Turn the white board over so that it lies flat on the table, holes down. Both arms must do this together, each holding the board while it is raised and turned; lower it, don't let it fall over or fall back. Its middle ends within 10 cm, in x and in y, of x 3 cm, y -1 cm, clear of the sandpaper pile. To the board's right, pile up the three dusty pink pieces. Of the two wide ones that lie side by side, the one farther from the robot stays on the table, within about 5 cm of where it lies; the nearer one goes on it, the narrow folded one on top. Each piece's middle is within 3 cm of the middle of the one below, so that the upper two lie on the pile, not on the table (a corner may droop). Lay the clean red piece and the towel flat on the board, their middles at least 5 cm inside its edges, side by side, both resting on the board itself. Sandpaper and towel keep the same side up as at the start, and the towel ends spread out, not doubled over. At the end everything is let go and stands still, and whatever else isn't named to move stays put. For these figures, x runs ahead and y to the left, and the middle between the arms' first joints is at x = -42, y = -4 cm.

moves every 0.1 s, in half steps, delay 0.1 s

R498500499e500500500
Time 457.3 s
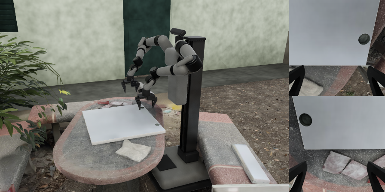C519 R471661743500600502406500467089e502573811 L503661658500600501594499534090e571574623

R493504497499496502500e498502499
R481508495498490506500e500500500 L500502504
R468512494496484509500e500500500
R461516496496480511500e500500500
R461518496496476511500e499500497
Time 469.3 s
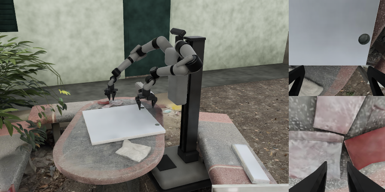C519 R426690779498600500402498518037e493587802 L503661658500600501594499534090e571574623

R502450505500502500533
R502454501499500497523
R504474500499500497513
R504492500
R507502498
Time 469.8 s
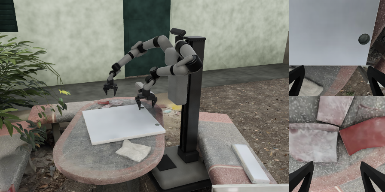C519 R425681780498600500402498519069e494581804 L503661658500600501594499534090e571574623

R510504497
R507504498
R507504498
R504502500
R504502500
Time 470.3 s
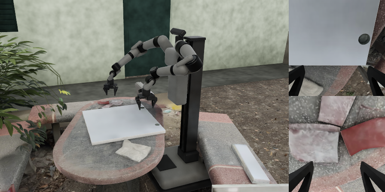C519 R426681779499600500402499519069e494581804 L503661658500600501594499534090e571574623

hold
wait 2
R492502488500504500500e493506491
R476508457501512503500e477522470
R460512414499518504500e460538442
R458512373495520502500e452546422
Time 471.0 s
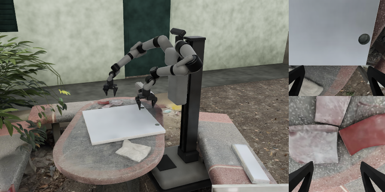C519 R423683771499600501405499530069e490585798 L503661658500600501594499534090e571574623

R475510375496520499500e459542422
R486506411498514499500e474528443
R492502459e488510474
R493498495
R492496510
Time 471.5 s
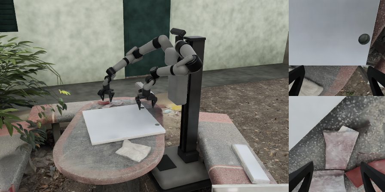C519 R421685755500600499407500536069e485590788 L503661658500600501594499534090e571574623

R494496504
R493496502
R493496502
R495498502
R496496500
R496498499
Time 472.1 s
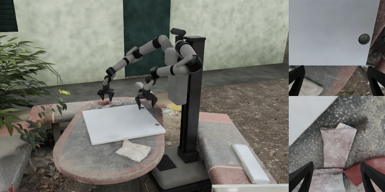C519 R420685756500600500407500537069e485591788 L503661658500600501594499534090e571574623

R498498499
R499514502
R499530502
R501556503498502499509
R510576497498500499509
R510554495498498499506
R508530495
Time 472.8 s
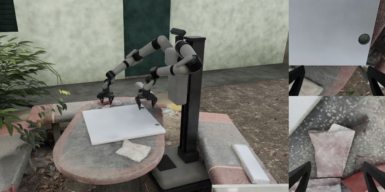C519 R421696758500600499408500540077e485596786 L503661658500600501594499534090e571574623

R497514497
R495512496
R500514496
R504510495500498500495
R501506496500498500495
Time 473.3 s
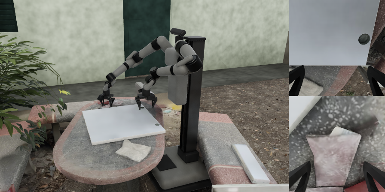C519 R420698758499600499408499539074e485598785 L503661658500600501594499534090e571574623

R501504496500498500495
R501502496500498500495
R501502498500498500495
R501502498500498500495
R501504498500500500495
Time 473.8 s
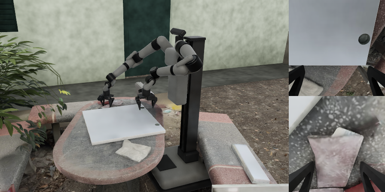C519 R420698758499600499408499539066e485599785 L503661658500600501594499534090e571574623

R501502496500500500495
R501502498500500500495
R499500502500500500495
R499500502500500500495
R500500500500500500495
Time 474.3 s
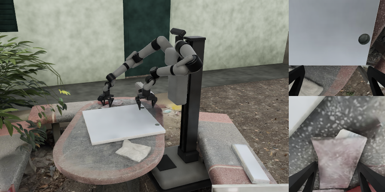C519 R420698757499600499408499539059e485599785 L503661658500600501594499534090e571574623

R499500502500500500495
R499500502500500500495
R500486500500500500509
R502472501
R501454496
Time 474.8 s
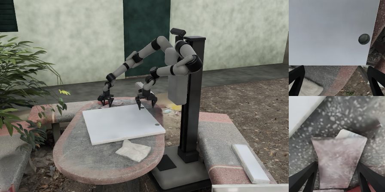C519 R420697756499600499408499538059e485597786 L503661658500600501594499534090e571574623

R499442502
R499450502
R504462500
R507482498
R507494498
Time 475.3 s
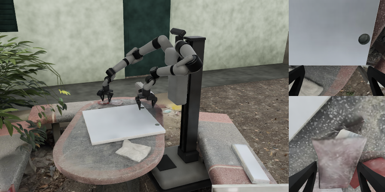C519 R419687757497600499408498538059e485592788 L503661658500600501594499534090e571574623

R509500499
R507500498
R507500498
R507500498
R505498498
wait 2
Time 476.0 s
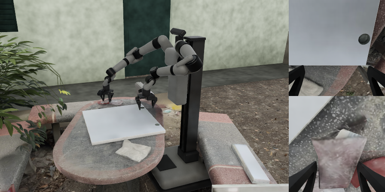C519 R420686757498600499408499539059e485591789 L503661658500600501594499534090e572574623

hold
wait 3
R515500516500510500500 L511502489509492499500
R532500534500520500500 L520506480518484498500
R539502555502528501500 L527510468522476498500
R545506566503534499500 L532512472523476496500
